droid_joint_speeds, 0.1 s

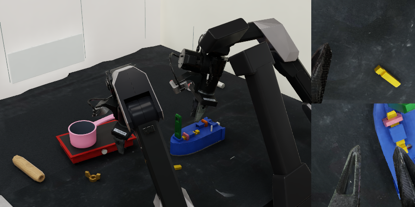R joints 63 110 -117 66 -22 -9, 287 -12 143, 14 25 -96, 88 -47 0, 33. L joints -27 95 -94 48 10 -42, 376 168 99, 22 -17 -96, 29 -93 24, 93. Camera -491 881 843, 64 -60 -49, -68 -73 0

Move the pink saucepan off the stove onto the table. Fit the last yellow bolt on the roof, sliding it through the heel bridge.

[0.07, 0.34, -0.17, -0.15, -0.13, 0.19, 0.64, 0.18, -0.08, 0.07, -0.22, -0.13, 0.57, 0.00]
